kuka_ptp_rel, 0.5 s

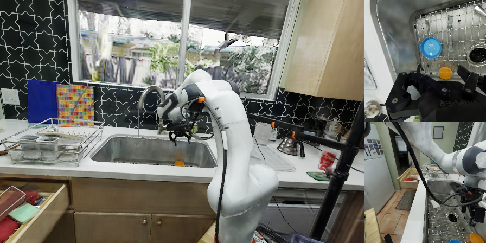R joints -18 29 -15 -93 -10 114 29, 526 -384 30, -26 -19 -95, 80 52 -32, 88. Camera -113 492 505, 58 -77 -28, -77 -63 10

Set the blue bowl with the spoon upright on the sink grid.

PTP_REL {A1 0.76, A2 0.39, A3 -0.92, A4 0.47, A5 0.57, A6 -0.36, A7 -0.44}
GRIP(88.1)
